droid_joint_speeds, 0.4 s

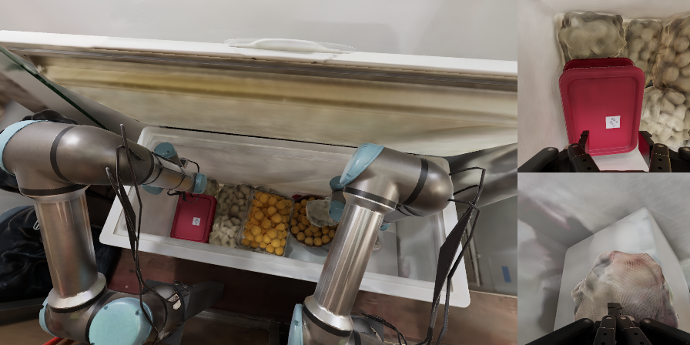R joints 76 -18 106 -148 -129 9, 384 -427 309, -52 -52 -68, 2 79 -62, 0. L joints 89 -39 116 -151 -90 -179, 441 420 400, -28 0 -96, -3 -100 1, 60. Camera 182 -47 1456, 36 12 -92, 15 -99 -7

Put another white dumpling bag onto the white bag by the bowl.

[0.02, -0.01, 0.01, -0.02, 0.01, -0.02, 1.00, 0.00, 0.00, 0.00, 0.00, 0.00, 0.00, 0.31]
